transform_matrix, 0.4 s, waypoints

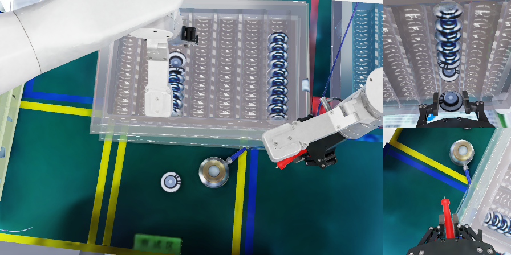R 306 -103 114, -21 36 -91, 86 52 0, 13. L 489 138 117, 22 1 -97, -7 100 0, 39. Camera 149 14 890, 23 9 -97, 12 -99 -6
right matrix: -0.469 0.857 -0.215 0.306 0.777 0.516 0.360 -0.103 0.419 0.002 -0.908 0.114; gripper: 0.013
left matrix: -0.972 -0.070 0.223 0.489 -0.069 0.998 0.015 0.138 -0.223 -0.001 -0.975 0.117; gripper: 0.039

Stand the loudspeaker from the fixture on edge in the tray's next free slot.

right gripper: 0.000
left matrix: -0.972 -0.068 0.224 0.490 -0.065 0.998 0.019 0.139 -0.224 0.004 -0.974 0.097; gripper: 0.000
